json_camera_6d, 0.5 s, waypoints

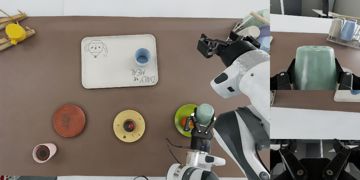R 248 -167 532, -8 -65 76, -100 9 -3, 87. L 287 87 724, 22 -93 29, 97 19 -13, 68. Camera 862, 1 -12 -99
{"right": {"position": [0.248, -0.167, 0.532], "rotation": [0.044, 0.756, 0.653, -0.996, 0.087, -0.033], "gripper": 0.087}, "left": {"position": [0.287, 0.087, 0.724], "rotation": [-0.065, -0.315, -0.947, 0.973, 0.189, -0.130], "gripper": 0.068}}

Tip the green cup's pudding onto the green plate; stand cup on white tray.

{"right": {"position": [0.248, -0.167, 0.531], "rotation": [0.044, 0.756, 0.653, -0.996, 0.087, -0.034], "gripper": 0.087}, "left": {"position": [0.286, 0.088, 0.724], "rotation": [0.116, -0.275, -0.954, 0.969, 0.244, 0.048], "gripper": 0.028}}
